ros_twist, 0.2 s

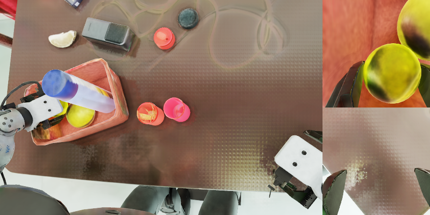R 167 -276 133, 37 42 -83, 82 -57 7, 81. L 251 276 60, 40 -10 -91, -86 -39 -34, 56. Camera 164 -193 695, 13 28 -95, 7 -96 -27

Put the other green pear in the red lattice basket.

right_twist: {linear: {x: 0.000, y: 0.000, z: 0.000}, angular: {x: 0.00, y: 0.00, z: 0.00}}
right_gripper: {position: 0.082}
left_twist: {linear: {x: 0.004, y: -0.001, z: -0.049}, angular: {x: 0.06, y: 0.08, z: 0.06}}
left_gripper: {position: 0.034}
